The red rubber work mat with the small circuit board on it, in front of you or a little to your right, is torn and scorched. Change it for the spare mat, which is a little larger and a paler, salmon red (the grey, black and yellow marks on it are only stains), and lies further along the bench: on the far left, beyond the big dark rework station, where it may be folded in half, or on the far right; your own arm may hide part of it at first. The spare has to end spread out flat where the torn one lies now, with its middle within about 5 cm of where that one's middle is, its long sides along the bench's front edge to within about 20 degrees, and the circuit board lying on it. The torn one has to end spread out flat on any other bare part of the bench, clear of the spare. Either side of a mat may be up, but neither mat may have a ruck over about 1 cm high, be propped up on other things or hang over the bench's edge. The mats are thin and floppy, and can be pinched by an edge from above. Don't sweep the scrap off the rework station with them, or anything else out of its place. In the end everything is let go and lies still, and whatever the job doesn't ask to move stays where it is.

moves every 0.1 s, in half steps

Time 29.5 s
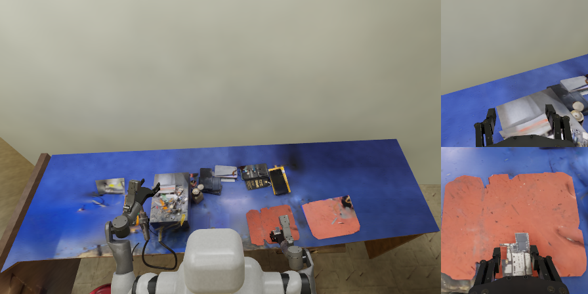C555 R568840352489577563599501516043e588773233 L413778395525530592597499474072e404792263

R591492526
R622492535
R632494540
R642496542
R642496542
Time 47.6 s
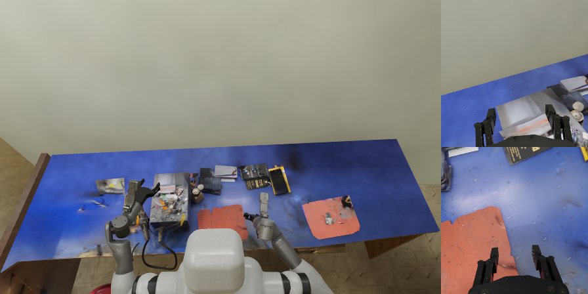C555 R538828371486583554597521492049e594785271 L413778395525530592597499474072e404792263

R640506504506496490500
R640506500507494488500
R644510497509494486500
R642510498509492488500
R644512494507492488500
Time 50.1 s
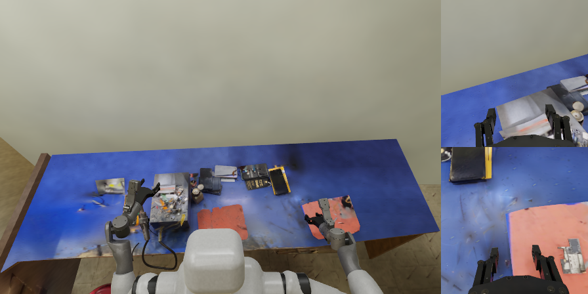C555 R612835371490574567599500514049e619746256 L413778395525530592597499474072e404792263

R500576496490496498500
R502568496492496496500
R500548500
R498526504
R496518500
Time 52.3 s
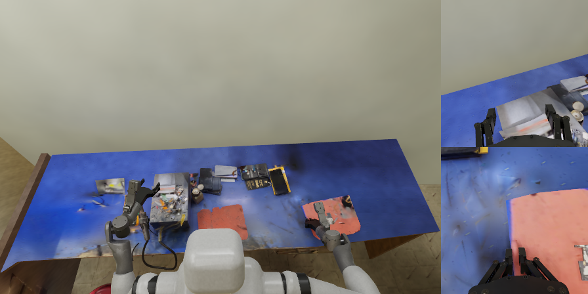C555 R612848371489577563599500516010e619751262 L413778395525530592597499474072e404792263

R502498502500500498491
R502498502500500500491
R502498502500500500491
R502490500
R502480502
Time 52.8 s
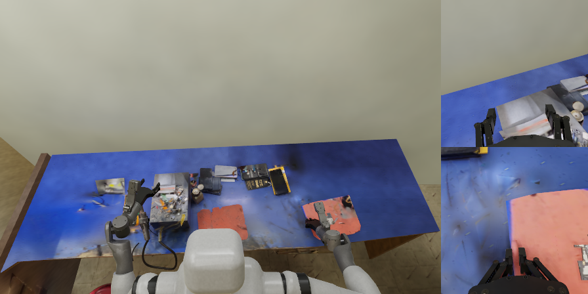C555 R612847371489577563599500516010e619750262 L413778395525530592597499474072e404792263

R502476502
R502476502
R500484502
R500492502
hold
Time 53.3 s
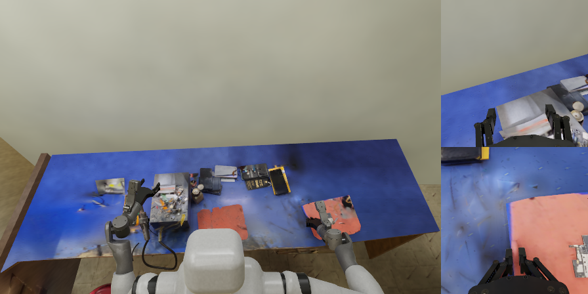C555 R612844371490577563599500516010e620747262 L413778395525530592597499474072e404792263

hold
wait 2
R492498502
R486498501
R466500498500502500491
R452502496
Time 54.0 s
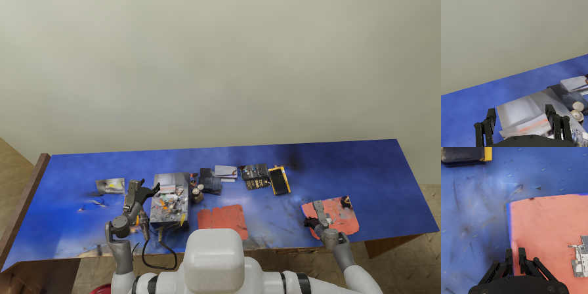C555 R609844371492577563599499515010e619748261 L413778395525530592597499474072e404792263

R428502493500502502491
R414502494
R388500493500502504491
R376500494502504504491
R364498494
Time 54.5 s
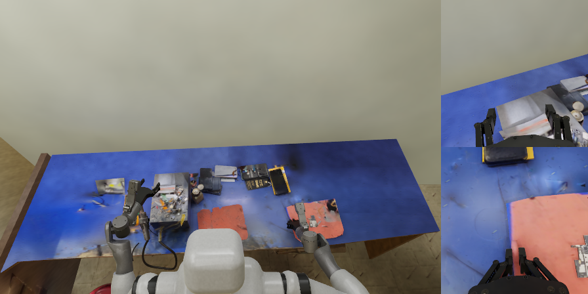C555 R586845368494577563599498511010e615757259 L413778395525530592597499474072e404792263

R360498494
R360496498
R360496498
R370498500
R378502500
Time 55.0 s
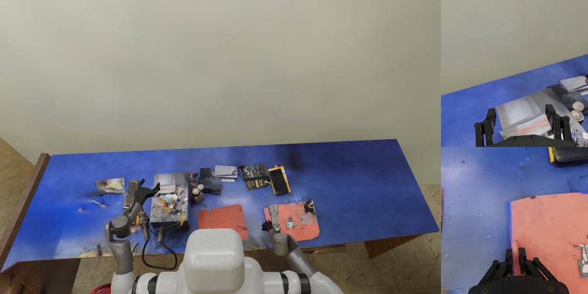C555 R554845367494577564599498511010e604775260 L413778395525530592597499474072e404792263

R400504501
R414502500
R440504501
R456506498
R476506499
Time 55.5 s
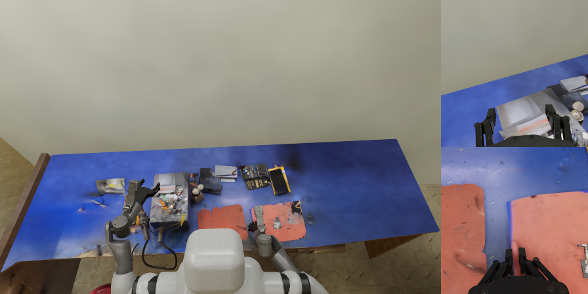C555 R539846367493577564599500511010e594784262 L413778395525530592597499474072e404792263

R482504501
R492504500
R494502500
hold
hold
R498502500500502500521
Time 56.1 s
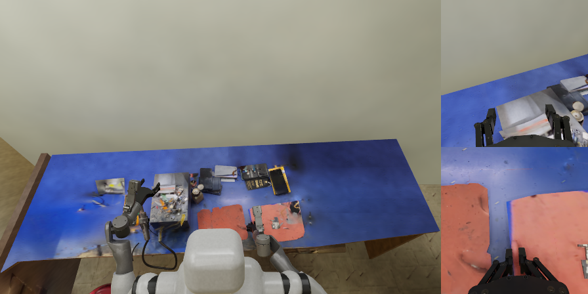C555 R537847367493577564599500511011e593785263 L413778395525530592597499474072e404792263

R498502500500502500521
R498500500500500500517
hold
hold
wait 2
R500488500
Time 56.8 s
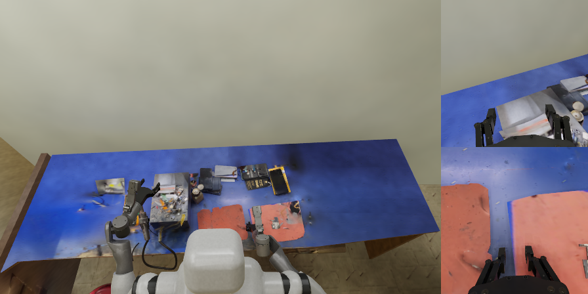C555 R537847366493577564599500511029e594785262 L413778395525530592597499474072e404792263

R502474500
R510438502506500504500
R520414499512502507500
R530404497518502509500
R534408492523502511500
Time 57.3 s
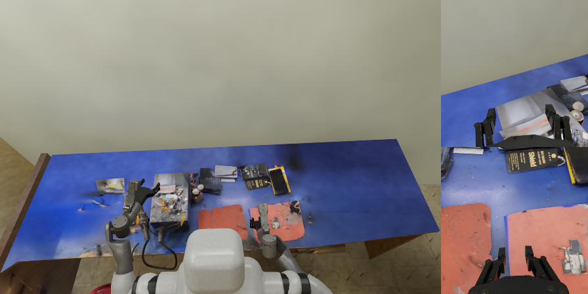C555 R541829367490569571599505510029e599779258 L413778395525530592597499474072e404792263

R528436493516502507500
R520462491508500504500
R508482496
R502494498
hold
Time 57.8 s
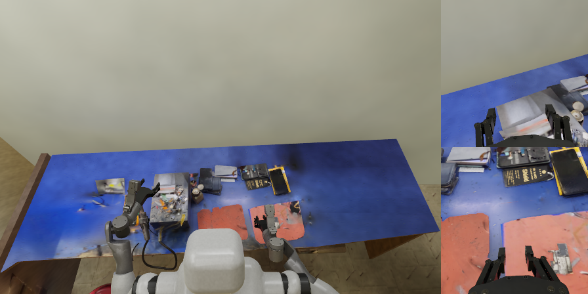C555 R545822366488565575599506510029e605772254 L413778395525530592597499474072e404792263

hold
hold
hold
hold
hold
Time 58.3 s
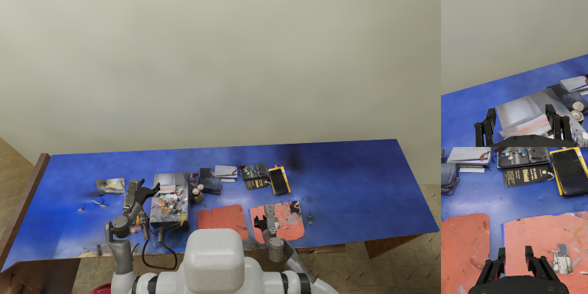C555 R544822366488564575599507510029e605772254 L413778395525530592597499474072e404792263

hold
hold
hold
hold
hold
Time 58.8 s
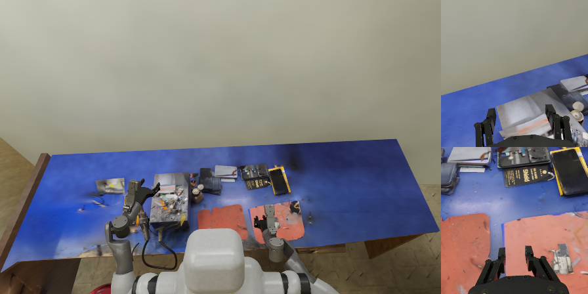C555 R544822366488565575599507510029e605772254 L413778395525530592597499474072e404792263

done
